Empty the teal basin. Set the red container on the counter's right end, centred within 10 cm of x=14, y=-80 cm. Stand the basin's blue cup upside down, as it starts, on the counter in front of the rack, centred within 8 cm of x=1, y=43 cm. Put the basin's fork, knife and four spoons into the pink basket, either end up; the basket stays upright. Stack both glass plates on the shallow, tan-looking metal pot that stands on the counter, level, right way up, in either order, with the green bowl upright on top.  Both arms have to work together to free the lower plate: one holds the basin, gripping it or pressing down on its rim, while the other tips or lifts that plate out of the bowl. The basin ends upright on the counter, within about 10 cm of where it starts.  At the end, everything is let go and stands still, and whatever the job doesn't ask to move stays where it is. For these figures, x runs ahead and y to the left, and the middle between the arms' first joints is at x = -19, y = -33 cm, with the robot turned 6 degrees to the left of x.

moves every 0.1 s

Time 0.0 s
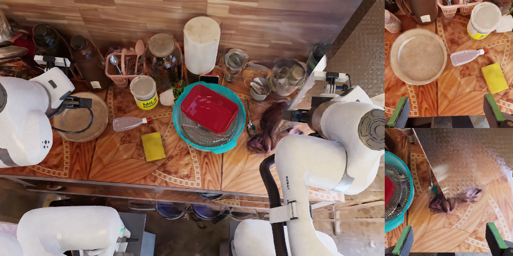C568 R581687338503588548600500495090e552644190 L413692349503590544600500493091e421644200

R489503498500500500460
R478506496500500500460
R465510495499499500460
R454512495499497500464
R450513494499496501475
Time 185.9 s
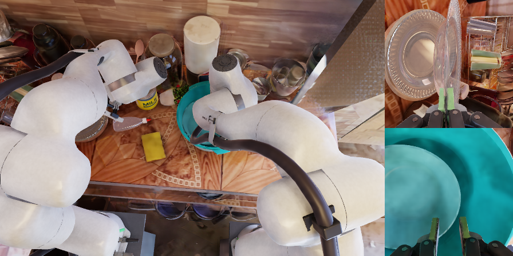C568 R531749362510599497596489474030e555620268 L410737372424564501436424504005e428621282

L491489505502506504496
L492489505502506504496
L492488505502506504496
L493490504502505503496
L496492502501503502496
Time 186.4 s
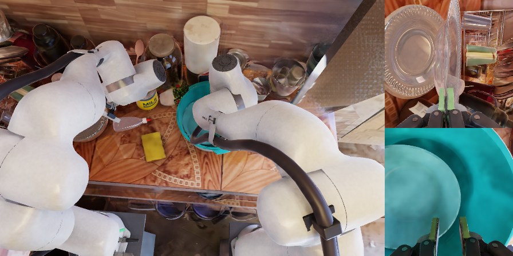C568 R531749362510599497596489474030e555620268 L408735373422562505438422506005e428621280

L499496501
hold
hold
hold
hold
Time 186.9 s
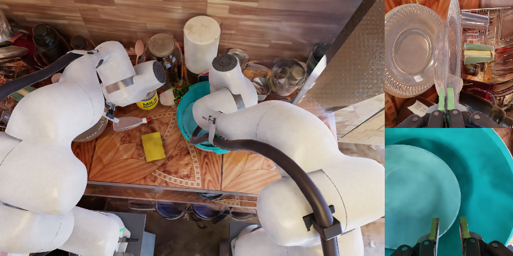C568 R531749362510599497596489474030e555620268 L408734373422562507439421506005e427620279

hold
hold
hold
hold
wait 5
L500499502
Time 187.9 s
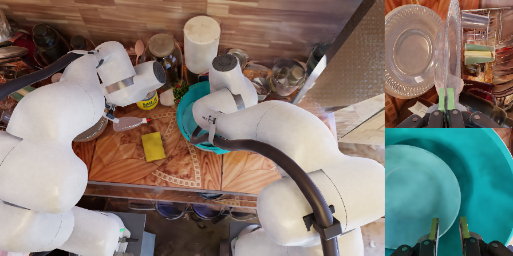C568 R531749362510599497596490474030e555620268 L408734373422562506439421507005e427620279

hold
hold
hold
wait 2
R503511499499500498500 L496510499
R506522499499500497500 L493519499
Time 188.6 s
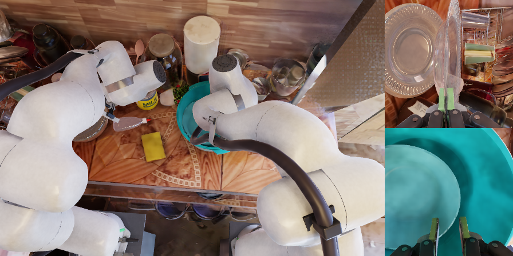C568 R532750362511599497596489475030e555620269 L407735374421562506439421507005e428621280

R509536498498500495500 L493525499500500501496
R510547499498501494500 L494528499
R508542501498501495500 L496523499
R506539502498502496500 L499521498502500501496
R505534503498502497500 L500519499
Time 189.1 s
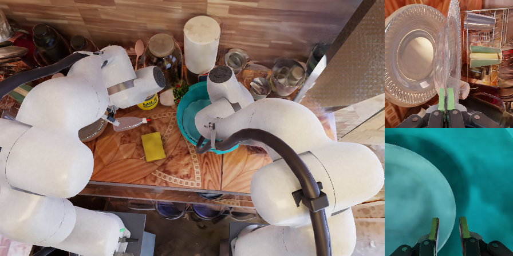C568 R535763360516599496596483476030e553623277 L406742374420560505440420508005e429622286

R505530503499502497500 L503520499502500501496
R504528504 L505523498
R503526504 L508525498
R503525503 L510527499
R501518503 L512527499
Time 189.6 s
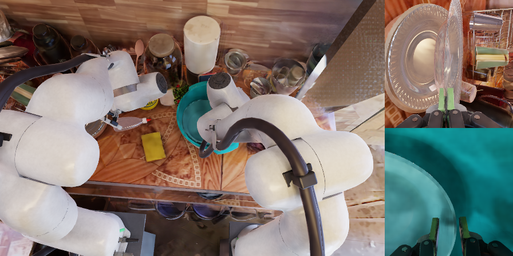C568 R537772360518598495595481477030e552625283 L406750373419559505441419507005e430625291

R500512503 L514529499
R499507503 L513531498
R499504504 L513532498501500497496
R501503504500502500470 L511532498501500496496
R502503503500502500470 L510533498501500494495
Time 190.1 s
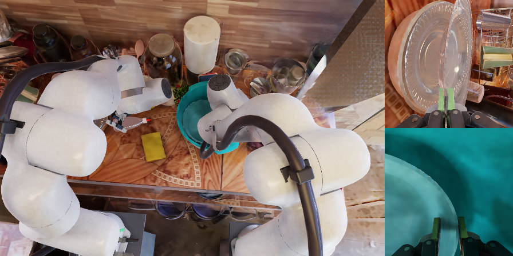C568 R537773360518598495595481476026e552626284 L409756373419558506442419507005e432627296

R504502502500501500474 L510533498500500493495
R505503499499501500479 L509534498500500492495
R504504498499501499480 L508528498500500492494
R504504498499501499480 L506523498500500493494
R504504497 L505518497500499494514
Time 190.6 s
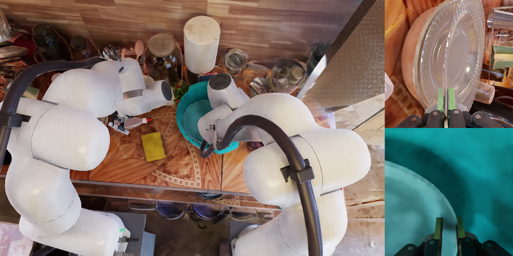C568 R538773361518598496595482475020e552626284 L410762374421561506440421507007e433629299

R504504497 L504515497500499495509
R504504497 L504515497500499495509
R504504497 L502511496500499497500
R504504497 L501507496
R504504497 L500503496
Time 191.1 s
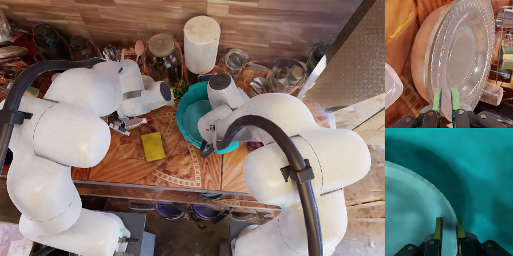C568 R538773361518598496595482475020e552626284 L411765374423564506437423507016e433630301

R504504497 L500500497
R504504497 L500499497
R504504497 L500499497
R504504497 L500499497
R505500497 L500499497
R506496497 L500499497
R507492496 L500499497
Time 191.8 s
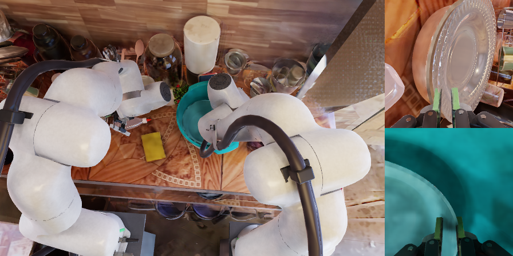C568 R538773361518598496595482475020e552626284 L411766373423564506437423507016e433630301

R507488496 L500498498
R507483495 L504494498
R505479494 L508491498
R504475493 L512487498
R504473493498499501490 L515484498
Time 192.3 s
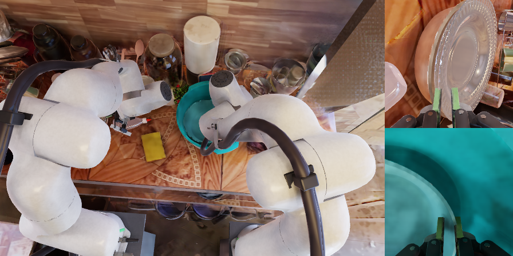C568 R539769362519598497595481474016e553624281 L413765373424565505436424506016e433629300

R503466492498499503490 L516481498
R502460492499499505490 L517480497
R501452491500499508485 L519473497
R500446490501500510487 L520466496
R497443487502502513489 L519465497
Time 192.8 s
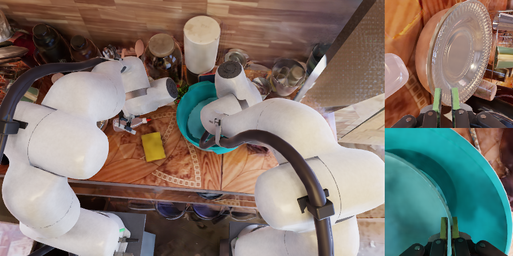C568 R539756363513599498595487472007e556621272 L418757372424564506436424504016e433627295

R493442485503504515492 L517467498
R493454484503504514493 L512476499
R489454484504505515493 L508486500
R486456484505506516494 L505494500
R485458485505506515494 L503498500497501501500
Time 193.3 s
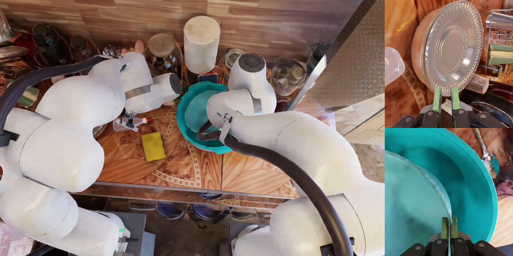C568 R537741362497600504593504464006e560618258 L421751372424565507435424504016e433624290

R486460486505506515494 L503499500497501501500
R486464486504505513494 L503499500497501501500
R487469487503503512494 L503499501
R487473487503502510494 L503499502
R488477488502501509494 L502499502
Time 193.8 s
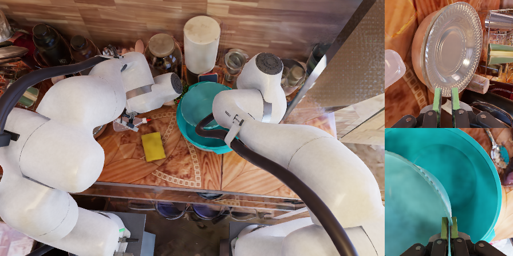C568 R534731360485598510588517457006e563618247 L422750371424564506436423507016e433624290

R489482489502500508494 L501501502
R490483490501500507494 L500502502
R490484491501500507494 L500502501
R490483492502500507494 L500502501
R489482492502500507494
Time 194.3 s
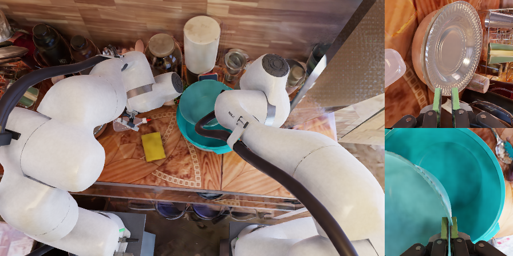C568 R533727359481597512586522454006e564618244 L422750372424564506436423507016e433625291

R490484491502500507494
R491486492501499506494
R492489492501498505494
R492491493500498504494
R492492493500498504494
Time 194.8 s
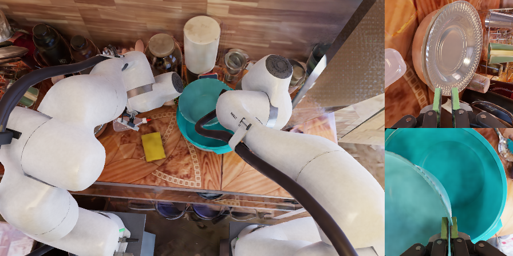C568 R533726359479597513585525453006e565618241 L422750372423564506436423507016e433625291

R492492493500498504494
R494493494500498503494
R497494496
R498497497
hold
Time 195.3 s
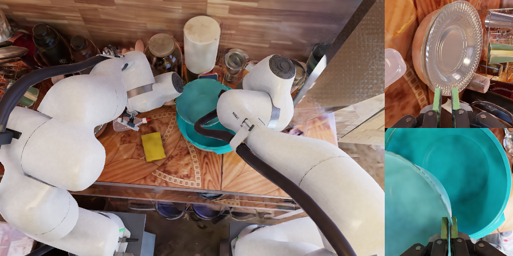C568 R531723357475596513585528455006e566619239 L422750372423564506436423507016e433625291

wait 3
R500501502
R500501502
R500501502
R500501502
R500501502
R500501502
R500501502 L499494500501497498500
R500501502 L497489501502494496500
R501500502 L494478502502488492500
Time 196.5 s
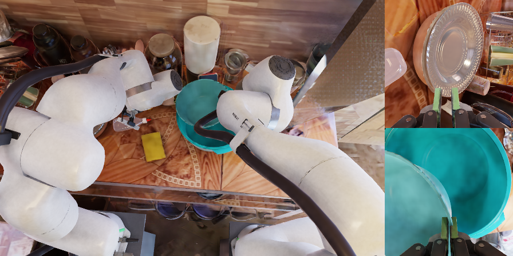C568 R531724357475596512585527455006e566619239 L422749372425566503434425504016e433624290

R501500502 L491468503503484489500
R489501503502498502494 L489461505503481487500
R477502504503496505494 L487457506502480486500
R463503505504494506494 L484463505502482487540
R455505505504493507494 L483470505501484489540
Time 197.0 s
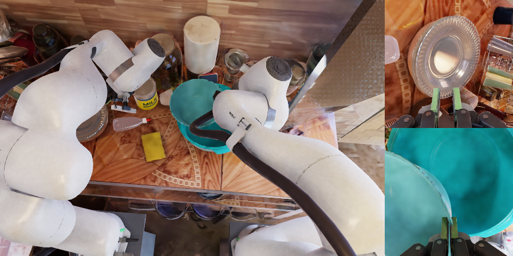C568 R526724357472595513585531458006e566618240 L418738373436576489425435483019e429622285

R451507505505493506494 L482477504501486490540
R465505505504495504494 L487487502500491493540
R466505506503497503494 L485490503500492493540
R464504508502498502494 L481491503500491493540
R457503509502498502494 L476490504501489492535
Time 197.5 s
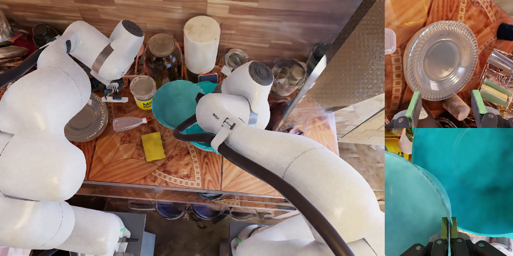C568 R509726357465593513586537464006e564618245 L412732374448583481423445468070e425621282

R463502509502498502494 L478490504500491493526
R461503510 L477490505501491493516
R459503511 L478490505501490492507
R454503511 L476490505501489492500
R461502510 L479491505501492493500
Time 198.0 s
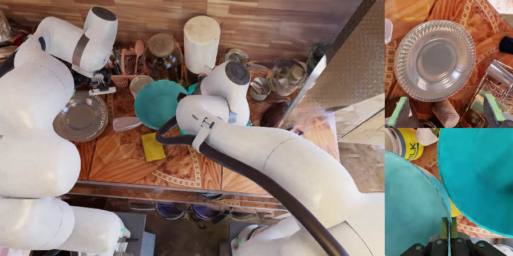C568 R494727358464592513586539467006e560618251 L403729376460589476424453455091e423621282

R460503510 L478491505501491493500
R458503511 L478490505501490493500
R454503512 L476490505501489492500
R461502511 L479491504500491493500
R460503511 L478492505500491493500
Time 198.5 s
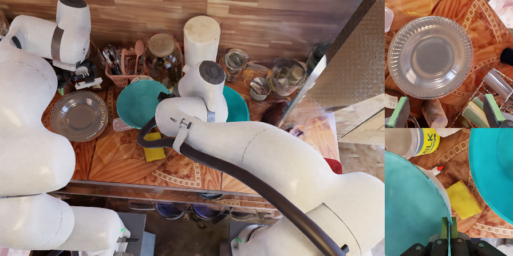C568 R479728358463592513586539467006e554618258 L395726377472592474427462443091e420621282

R459503512 L478492506500490493500
R455503513 L476493507500489492500
R463502512 L479495507500491493500
R462503512 L477495508500491493500
R460504513502502498494 L477495508500490493500
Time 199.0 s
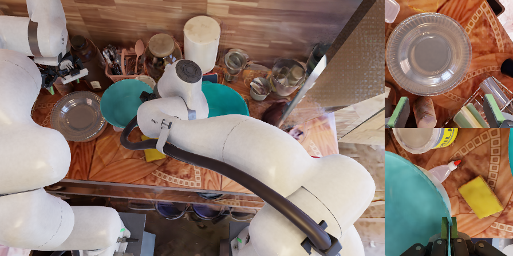C568 R464729360463592512586539466006e549620265 L388723377485595473432471432091e418621283

R455505513502502498494 L475495509500489492500
R462504511 L478496508499491494500
R460507511 L477496508499491494500
R459508513 L476496508500490493500
R455509513 L474495509500488492500
